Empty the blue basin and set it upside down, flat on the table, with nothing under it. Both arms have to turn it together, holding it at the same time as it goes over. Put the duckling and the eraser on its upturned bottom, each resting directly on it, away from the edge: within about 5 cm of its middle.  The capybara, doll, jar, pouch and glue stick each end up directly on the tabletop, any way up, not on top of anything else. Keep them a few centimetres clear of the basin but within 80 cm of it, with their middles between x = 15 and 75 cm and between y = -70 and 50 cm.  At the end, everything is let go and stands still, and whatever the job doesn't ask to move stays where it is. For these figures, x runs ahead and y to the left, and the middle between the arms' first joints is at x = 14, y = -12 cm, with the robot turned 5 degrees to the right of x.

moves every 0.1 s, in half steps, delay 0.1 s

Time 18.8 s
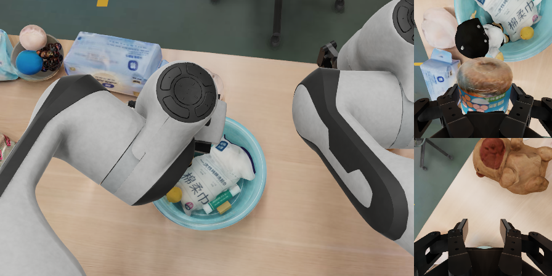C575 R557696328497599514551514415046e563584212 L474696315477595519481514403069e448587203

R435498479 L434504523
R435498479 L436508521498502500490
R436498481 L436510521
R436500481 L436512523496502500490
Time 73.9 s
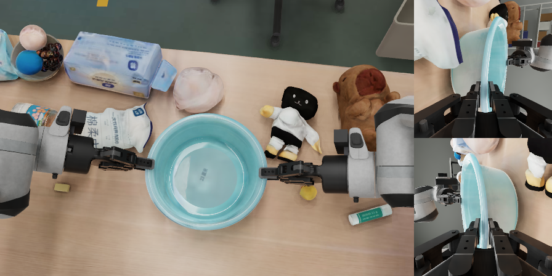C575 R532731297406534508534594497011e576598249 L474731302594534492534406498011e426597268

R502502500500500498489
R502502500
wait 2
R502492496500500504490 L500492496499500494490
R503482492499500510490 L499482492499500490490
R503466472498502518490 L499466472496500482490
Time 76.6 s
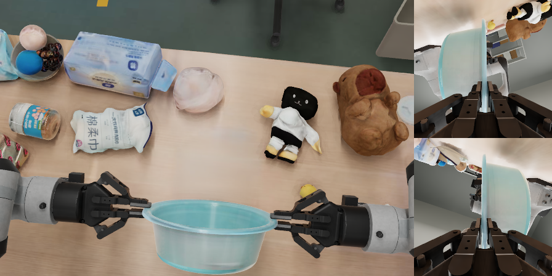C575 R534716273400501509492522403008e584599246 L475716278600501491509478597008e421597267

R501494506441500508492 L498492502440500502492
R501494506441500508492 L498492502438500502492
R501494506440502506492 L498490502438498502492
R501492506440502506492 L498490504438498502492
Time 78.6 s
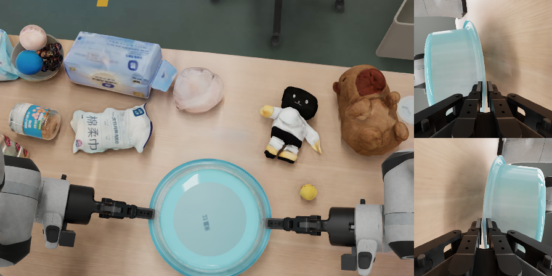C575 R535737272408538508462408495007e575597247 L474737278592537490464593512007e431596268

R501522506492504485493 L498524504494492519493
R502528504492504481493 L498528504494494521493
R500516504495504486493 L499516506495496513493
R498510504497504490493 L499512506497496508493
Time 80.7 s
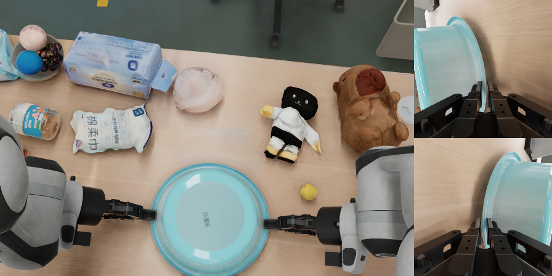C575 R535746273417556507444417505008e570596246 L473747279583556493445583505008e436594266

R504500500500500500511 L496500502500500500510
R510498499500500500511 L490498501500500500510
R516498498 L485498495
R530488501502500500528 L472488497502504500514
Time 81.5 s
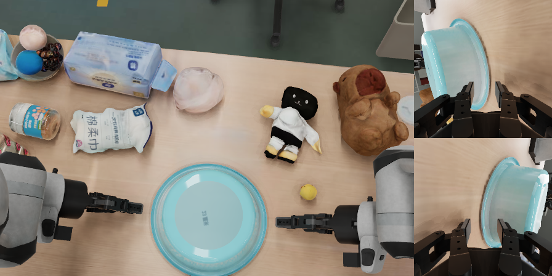C575 R544743274421560507439421492047e572592238 L465741283580560493442580518032e435590256

R509474509524480483500 L487462509527524511500
R511474511524480483500 L483468512527524511500
R509476511522478484500 L477474514527526511500
R507478513522476484500 L473480511525526511500
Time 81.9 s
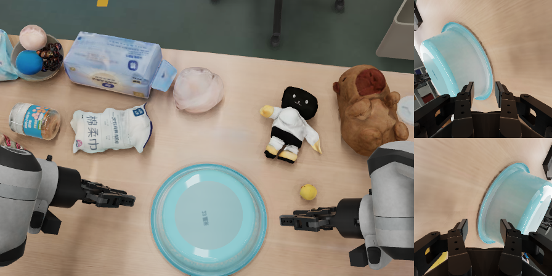C575 R546737277427568507434432468047e570587227 L461733287574567494441568544032e436585242

R511480513522476482500 L467486509523528512500
R512482515522478482500 L459494510525528511500
R512484515520476484500 L455496509525528509500
R513488513518476484500 L452504505523528512500
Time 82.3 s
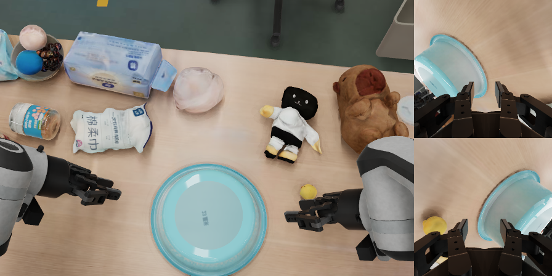C575 R548734280435576507434448446047e568585219 L453731291567574494447553566032e436584235

R519490508518476484500 L450504507523530512500
R519490506520474484500 L454506507523530512500
R519492504518474484500 L452506503521530510500
R519496510516474482500 L454508499519532512500
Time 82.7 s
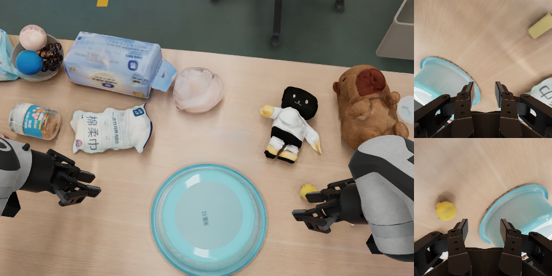C575 R553732281443582507441465427047e567584214 L443732293559581495458536583032e436584234

R519498510516472482500 L454506501519532512500
R519500512516472484500 L456506501519532512500
R520500514516472484500 L455506497519532510500
R520502518514472484500 L456506499519532510500
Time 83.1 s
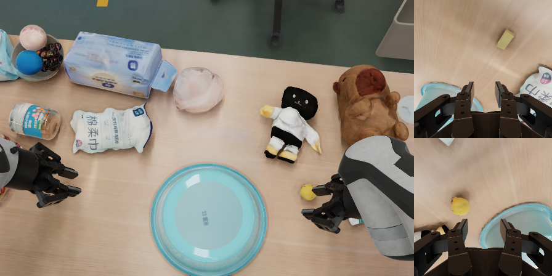C575 R557732284452587506455481413047e567584213 L433733294551586495476520595032e435584234

R518502518514472482500 L456506503517532512500
R518504518512472485500 L462506504515532510500
R516504516510474485500 L470506503511528509500
R511504513505482491500 L478506500507518505500
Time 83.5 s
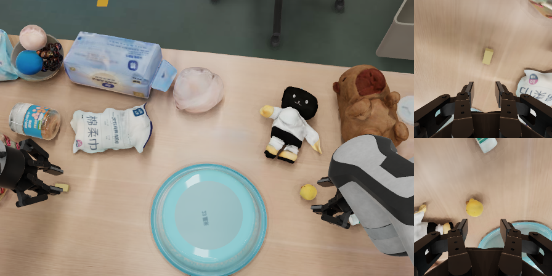C575 R561733287461592506473495404047e566584214 L425733295543590495495508600032e434584234

R509502511505486491500 L482506500505514506500
R507502509505486493500 L486504499507516505500
R507500511505488493500 L484504502505514506500
R505500510502492496500 L490504499502510504500
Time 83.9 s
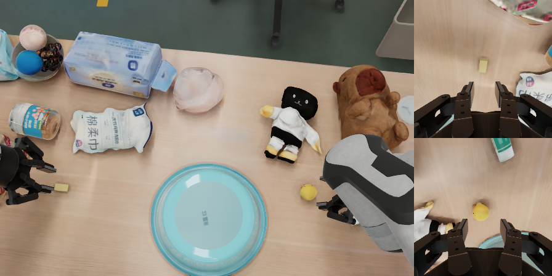C575 R562733289465593506483499401047e566584215 L421734296540592496503503600032e434584235

R503500506 L490504499502512502500
L488504499504514504500
L486504501504512504500
L492504499502508504500
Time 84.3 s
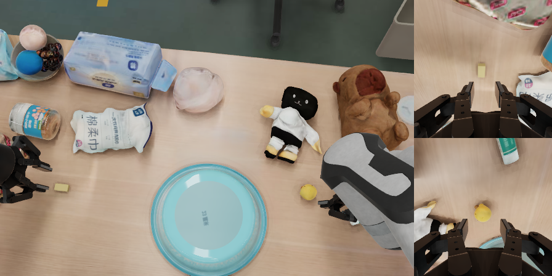C575 R563733289466594505484500401047e566584216 L419734297537593496510500600032e434584236

L498504496
L500504496
L502502496
L502502496
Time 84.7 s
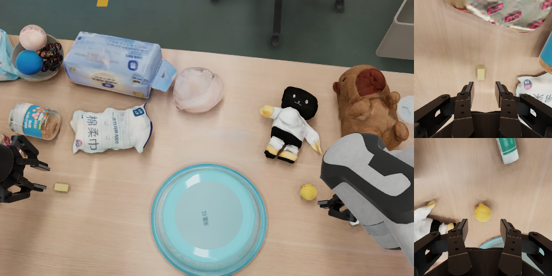C575 R563733289466594505484500401047e566584216 L418734297537593496511500599032e434585236

hold
hold
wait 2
R496520502 L506516497
R492538505 L511530493
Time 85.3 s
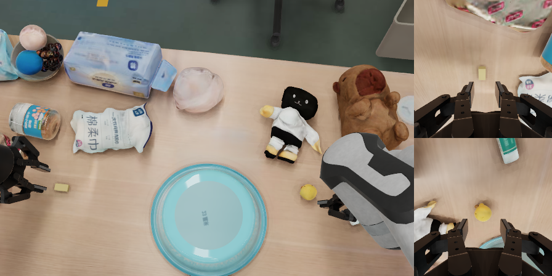C575 R562734289466594505484499401047e566585218 L418735296536593495512501599032e433585238

R489550507 L515540492
R489542507 L514536497500498500500
R492520505 L508518501
R494518503 L506516501
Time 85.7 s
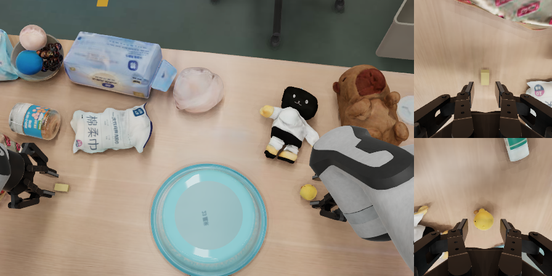C575 R560742290466594505484499401047e565587228 L421742294536593495511501599032e433586244

R494520503 L506516503
R492520503 L506518501
R494518503 L506516501
R496512502 L506512503
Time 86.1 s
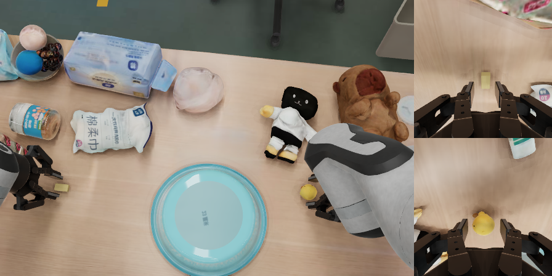C575 R559745290466594505484499401047e564589232 L422745294536593495511501599032e433587248

R496514500 L506514501
R498510502 L504512502
R498504504502500500460 L504510504
R500500502502500500460 L504510504
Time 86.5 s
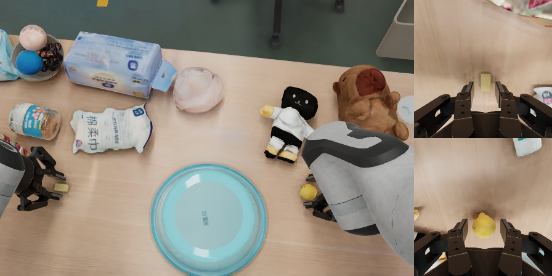C575 R558747291466594505484499401043e564590234 L423747294536593495511501599032e433588251

R502502498502500500460 L506512501
R502502498500500498466 L502506502502500500469
R502502498500500498469 L500500504502500498469
R502502498500500498469 L500500502500498498472
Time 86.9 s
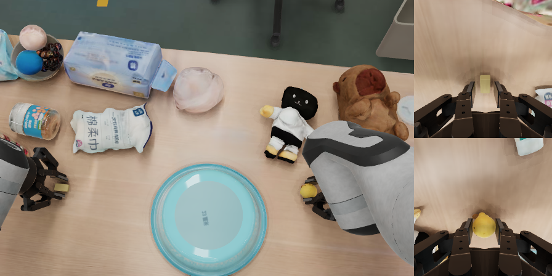C575 R558747291466594505484500401031e564590234 L424749294536593495512500599020e433589253

R502502498500500500469 L500500500500498498480
L500500500500500500486
L500500500500500500486
L500500500500500500486
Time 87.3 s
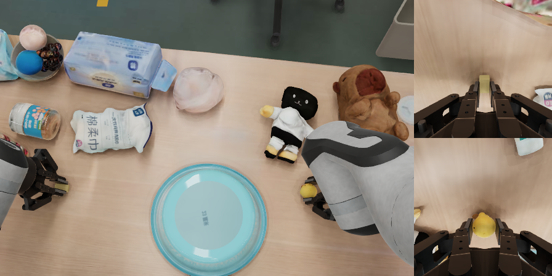C575 R558747291466594505484500401031e564589233 L424749294537593495511501599014e433588252

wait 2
R502472498500494498490 L500474500
R502442498500488498490 L500448500
R496402496500484500490 L502414498502516502490
R493388493500480500490 L499404494502530504490
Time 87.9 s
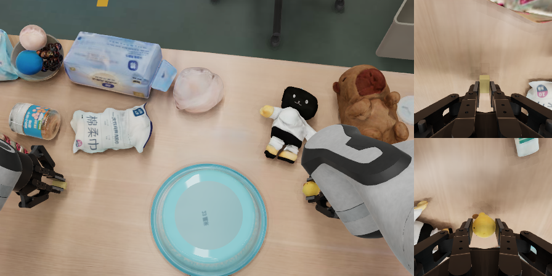C575 R558737291466594504492501400031e564587222 L424739295536593495516499599014e434586241

R481400488498478498490 L501404494501534506490
R466414485498478498490 L505410493501536506490
R448444481498480500490 L525430489499536506490
R446460479498484500490 L537444488499536506490
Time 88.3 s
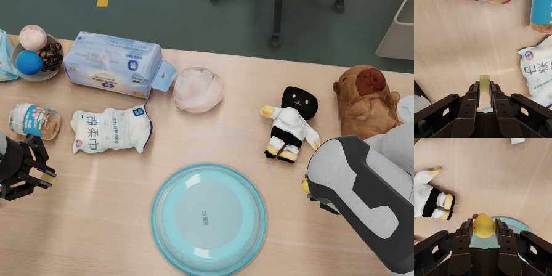C575 R551719289467594498508501400031e565584202 L426721294531594488541499591014e438584218

R439478478498486500490 L553464486498532504490
R438486480500486498490 L559474486500530504490
R433492479500486500490 L560486482498526502490
R435494479500488500490 L559490484500524502490
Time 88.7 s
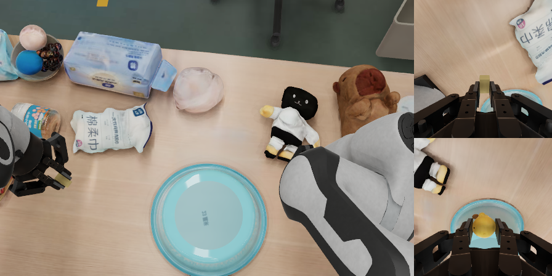C575 R538716284468594494519500402031e564584195 L438715291525595481561500579014e441585208

R438492480500490502490 L555494486498520500490
R436492481500488500490 L555496488500520500490
R436492481500488502490 L549498489498518500490
R438492482500490500490 L547496491500518500490
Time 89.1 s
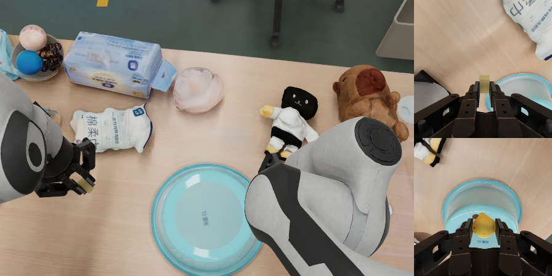C575 R525715280469594491528500404031e564584194 L448714289522595477572501569014e441586205

R444494484500492502490 L543496490500516500490
R446496483500492500490 L539496490500514500490
R452504487498490502490 L533498491498512500490
R455510491498490500490 L531498493498512500490
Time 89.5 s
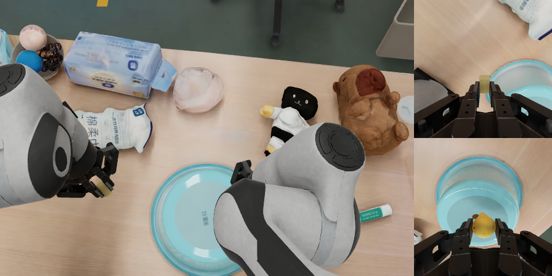C575 R514714277469594488535500406031e563584194 L456714287519595474580501561014e440587204

R476508496 L518498496500508500490
R490516499502494502490 L516500496500506500490
R496522498502492502490 L514500497500506500490
R496524498 L516500496
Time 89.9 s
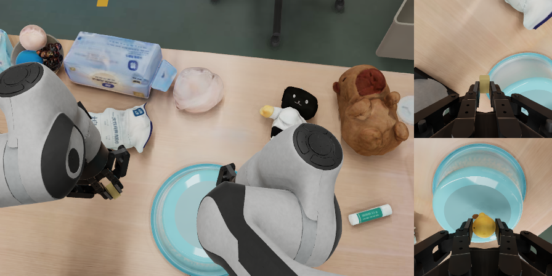C575 R511718276469594487540500408031e562584199 L460713286518595473583501556014e440587204

R496520502500498500490 L506500499
R498512502500498502490
R500516500
R498514502
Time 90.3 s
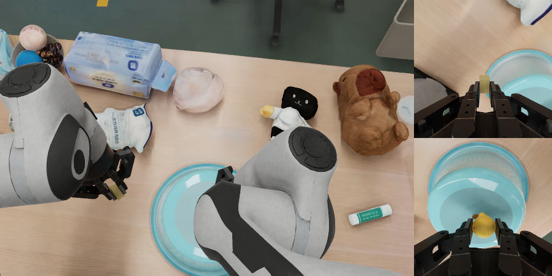C575 R511721276469594486542500409031e560584203 L461713286518595472583501556014e440587204

R498512502
R498512500
R500514500
R498508500 Le512500499
